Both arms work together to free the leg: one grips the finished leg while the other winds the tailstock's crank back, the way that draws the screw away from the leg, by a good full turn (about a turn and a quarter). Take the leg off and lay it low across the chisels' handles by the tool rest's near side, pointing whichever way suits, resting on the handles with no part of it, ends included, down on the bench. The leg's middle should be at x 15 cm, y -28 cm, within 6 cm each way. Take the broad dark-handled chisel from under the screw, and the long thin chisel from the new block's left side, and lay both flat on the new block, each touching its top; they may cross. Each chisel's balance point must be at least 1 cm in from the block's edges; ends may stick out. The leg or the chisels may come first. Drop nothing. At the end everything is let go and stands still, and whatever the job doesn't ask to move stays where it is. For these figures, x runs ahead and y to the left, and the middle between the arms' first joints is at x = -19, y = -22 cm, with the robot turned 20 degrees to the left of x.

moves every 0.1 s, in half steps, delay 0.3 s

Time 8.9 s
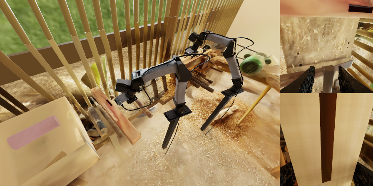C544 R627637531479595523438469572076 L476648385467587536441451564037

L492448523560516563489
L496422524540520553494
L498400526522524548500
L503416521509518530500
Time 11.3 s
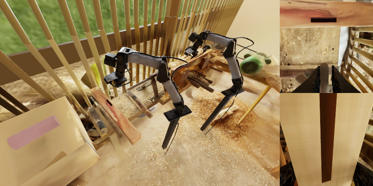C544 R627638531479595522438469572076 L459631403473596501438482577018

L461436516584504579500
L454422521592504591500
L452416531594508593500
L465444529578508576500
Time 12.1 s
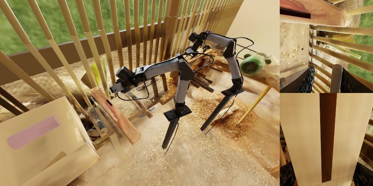C544 R627638531479595522438469572076 L460634403437563545455423546037

L502484500511502508489
L502484500511502508489
L502484500511502508489
L522530490474500471490
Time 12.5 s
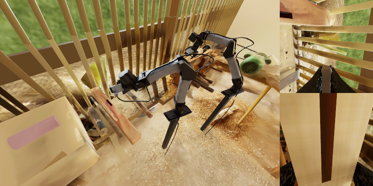C544 R627638531479595522438469572076 L458631405431550553467414539012

L542578481438498433490
L542584479413498414490
L547588473400496406490
L559580465400498404490
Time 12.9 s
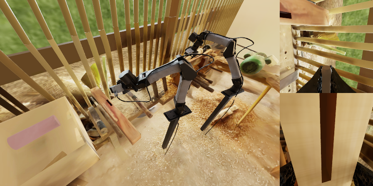C544 R627638531479595522438469572076 L458631405432552552466415541012

L568570457400498406490
L537558474415500425490
L503546494428502443490
L501528494451502463525
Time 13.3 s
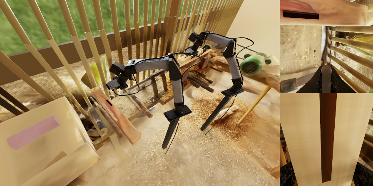C544 R627638531479595522438470572076 L456640407458588521443456569012

L501512496472502483525
L498502500486504498519
L512506492485504493500
L512508492485506491500
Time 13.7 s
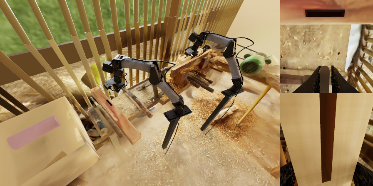C544 R627638531479595522438470572076 L456647407484598493436495576026

L513510492485508491500
L515512494488508490500
L515514496489506490500
L513514496493506491500
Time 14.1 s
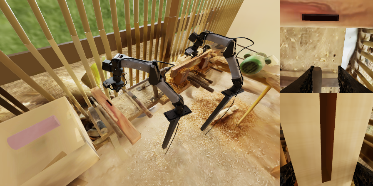C544 R627638531479595522438470572076 L454646407482598491434494575035

L511510494495504493500
L507504493
L505502495
L505502497
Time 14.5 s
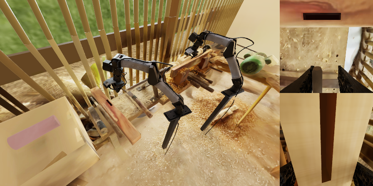C544 R627638531479595522438470572076 L455647407484598488436499577035

L504502499
L502502498
hold
hold
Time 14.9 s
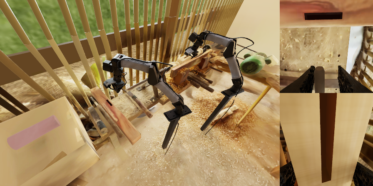C544 R627638531479595522438470572076 L456647407484598487437500578035

hold
hold
hold
hold
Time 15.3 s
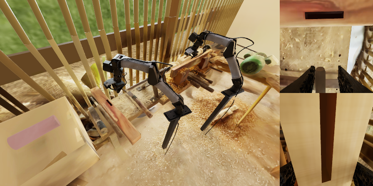C544 R628638531479595522438470572076 L456648407485598487437501578035

L488492520531504509500
L477488541560510516500
L474468548591516525500
L476450557613522529500
L478438559624530535500
L478430559627538542500
